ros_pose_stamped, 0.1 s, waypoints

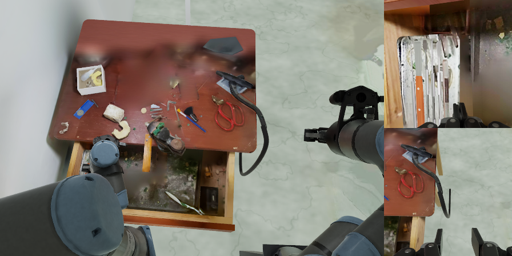R 334 -297 351, 41 0 -91, -2 -100 -1, 38. L 300 351 -33, 1 32 -95, -4 -95 -32, 4. Camera 74 8 1012, 37 1 -93, 3 -100 0
right_pose: {position: {x: 0.3338, y: -0.2967, z: 0.3509}, orientation: {x: -0.978, y: 0.010, z: -0.208, w: 0.003}}
right_gripper: {position: 0.0382}
left_pose: {position: {x: 0.3000, y: 0.3514, z: -0.0334}, orientation: {x: -0.987, y: 0.021, z: -0.004, w: 0.162}}
left_gripper: {position: 0.0037}

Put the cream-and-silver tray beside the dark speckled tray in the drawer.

right_pose: {position: {x: 0.2966, y: -0.2251, z: 0.2744}, orientation: {x: -0.986, y: 0.014, z: -0.165, w: 0.000}}
right_gripper: {position: 0.0000}
left_pose: {position: {x: 0.2977, y: 0.3621, z: -0.1026}, orientation: {x: -0.987, y: 0.021, z: -0.003, w: 0.161}}
left_gripper: {position: 0.0000}
